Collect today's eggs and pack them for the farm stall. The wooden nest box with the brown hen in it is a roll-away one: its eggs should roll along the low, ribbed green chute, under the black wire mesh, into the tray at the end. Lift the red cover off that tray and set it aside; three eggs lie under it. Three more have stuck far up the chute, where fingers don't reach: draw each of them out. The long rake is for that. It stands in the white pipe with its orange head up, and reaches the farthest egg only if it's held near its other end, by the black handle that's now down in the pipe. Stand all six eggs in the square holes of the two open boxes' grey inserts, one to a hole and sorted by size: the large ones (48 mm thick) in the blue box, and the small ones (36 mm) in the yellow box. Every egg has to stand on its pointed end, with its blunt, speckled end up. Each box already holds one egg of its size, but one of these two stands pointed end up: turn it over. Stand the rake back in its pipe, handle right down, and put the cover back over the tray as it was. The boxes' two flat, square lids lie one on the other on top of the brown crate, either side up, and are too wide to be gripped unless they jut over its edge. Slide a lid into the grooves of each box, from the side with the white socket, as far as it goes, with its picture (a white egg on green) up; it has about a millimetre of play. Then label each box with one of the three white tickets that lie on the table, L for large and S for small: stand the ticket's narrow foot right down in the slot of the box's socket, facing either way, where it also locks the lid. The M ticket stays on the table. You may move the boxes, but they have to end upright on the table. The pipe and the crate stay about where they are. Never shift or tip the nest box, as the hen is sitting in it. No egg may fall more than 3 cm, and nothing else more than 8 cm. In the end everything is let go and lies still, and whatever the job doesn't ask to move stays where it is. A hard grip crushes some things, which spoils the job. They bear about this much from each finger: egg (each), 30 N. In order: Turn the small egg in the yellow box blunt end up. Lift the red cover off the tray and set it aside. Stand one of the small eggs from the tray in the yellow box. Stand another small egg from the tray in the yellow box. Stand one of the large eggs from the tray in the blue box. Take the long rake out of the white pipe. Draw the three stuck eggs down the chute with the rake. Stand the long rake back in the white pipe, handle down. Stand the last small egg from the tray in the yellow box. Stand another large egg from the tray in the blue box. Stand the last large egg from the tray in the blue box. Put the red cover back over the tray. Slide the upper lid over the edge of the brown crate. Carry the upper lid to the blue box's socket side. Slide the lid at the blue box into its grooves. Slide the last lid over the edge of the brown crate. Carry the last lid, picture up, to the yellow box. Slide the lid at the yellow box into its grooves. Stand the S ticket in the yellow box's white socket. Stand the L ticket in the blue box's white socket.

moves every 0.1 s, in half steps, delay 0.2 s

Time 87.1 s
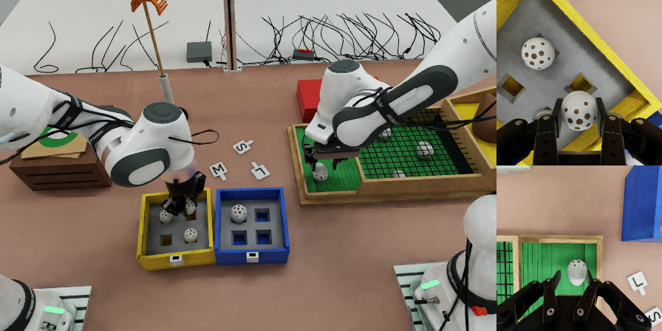C553 R559704396504600491400503494062e625558347 L460696356500600497562503579037e388552305

R488526497497502505500 L498508508508498500500
R488520497499502506500 L496514507506498500500
R488518499499500506500 L495520503
R488516499499500506500 L494526500
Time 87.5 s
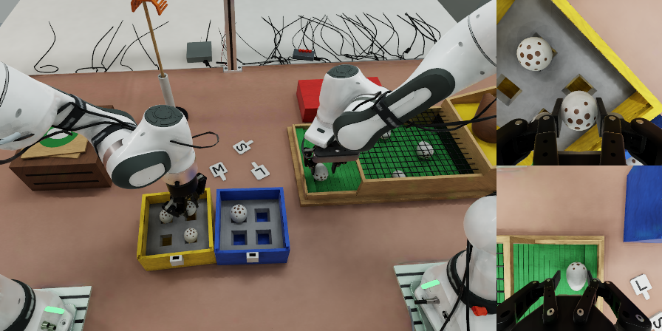C553 R559706396503599490400503494062e626559349 L460696357500600498561501579037e389552307

R490516499499500506500 L494532500
R490516499499502506500 L494532499
R490516498497502505500 L496532499
R493512496497502503486 L496528499
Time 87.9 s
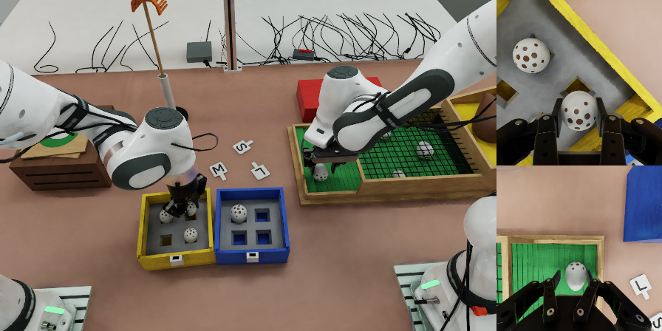C553 R558706396502600491400502494062e626560350 L460698357500600499561501579037e389553308

R495508497498500501486 L496522499
R498502501500500502487 L497516497
R500496502 L497512497
R501492502 L499510498
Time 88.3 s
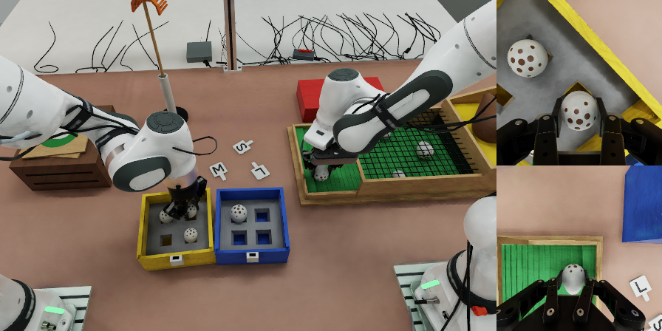C553 R557708396501599489400500494049e626561352 L460701357500600498561501579037e390553310

R502492500 L498508500
R501480502 L498508500
R501466502 L497508497
R502442500 L497508495502500500507
